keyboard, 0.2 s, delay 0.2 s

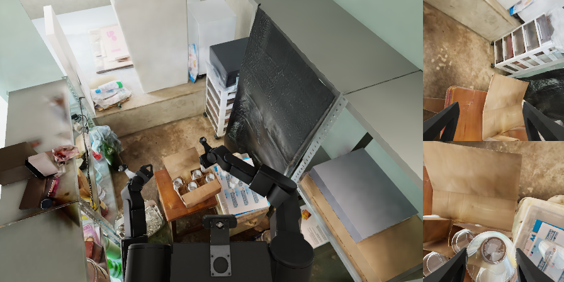R -13 1157 640, -38 89 27, 78 15 61, 49. L -298 1145 580, 20 48 86, 66 -71 24, 66. Camera 1289, 1 84 55, 100 -2 0

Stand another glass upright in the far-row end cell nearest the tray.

R> f1 x11
